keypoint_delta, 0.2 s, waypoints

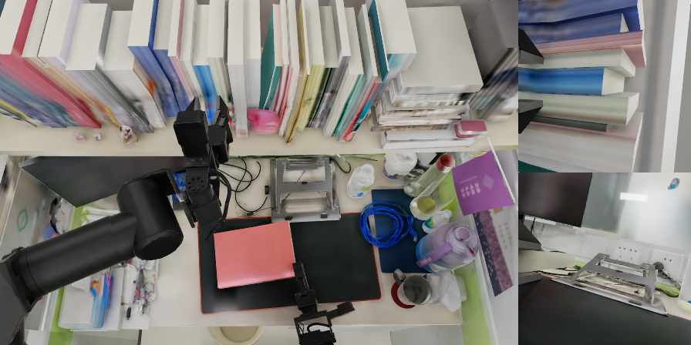R 120 1235 234, -22 2 98, 23 97 3, 23. L -98 651 433, -2 18 98, 100 -6 3, 36. Camera 1295, 0 91 41, 100 0 0

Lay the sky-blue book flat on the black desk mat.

R499506497506524500494479499 L500500500505500500496500500
